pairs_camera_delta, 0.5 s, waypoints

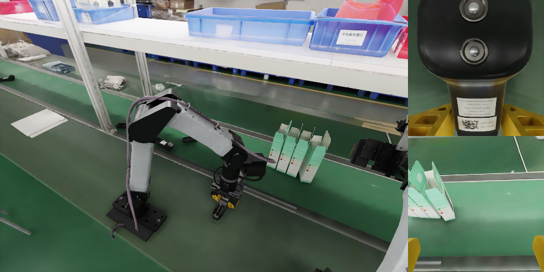R 432 57 469, 39 -2 92, 88 31 -37, 94. L 73 230 702, -6 80 60, 86 34 -37, 35. Camera 636, 0 -80 -61

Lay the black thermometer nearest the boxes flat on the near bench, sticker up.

R: position x=+0 y=+0 z=+0 | L: position x=+5 y=+7 z=-2 rotation rx=-0.1 ry=+1.0 rz=-2.7 grip=-11
